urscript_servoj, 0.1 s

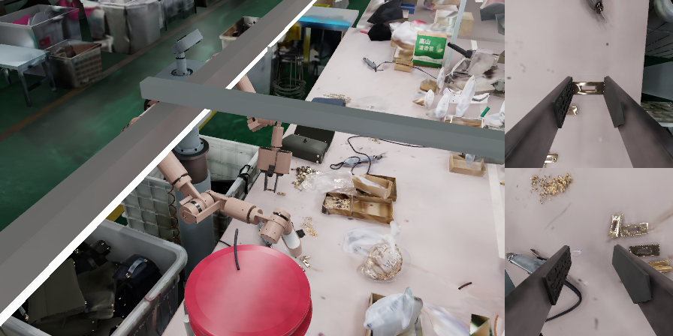R joints -38 74 94 -42 35 100 -52, 588 -311 65, 1 48 -88, 67 -66 -35, 50. L joints -125 -98 154 -94 -36 95 13, 392 20 62, 0 -34 -94, -100 -4 1, 38. Camera 872 -1534 1286, -28 78 -56, 94 34 0
servoj([-0.6679, 1.2911, 1.6417, -0.7281, 0.6053, 1.7496, -0.9149]) # right
rq_move(100) # right
servoj([-2.1769, -1.7153, 2.6815, -1.6336, -0.6199, 1.6562, 0.2247]) # left
rq_move(137) # left

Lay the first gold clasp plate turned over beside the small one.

servoj([-0.6706, 1.2930, 1.6114, -0.7621, 0.5788, 1.7221, -0.9244]) # right
rq_move(99) # right
servoj([-2.1732, -1.7644, 2.6772, -1.6024, -0.5728, 1.7441, 0.2263]) # left
rq_move(154) # left
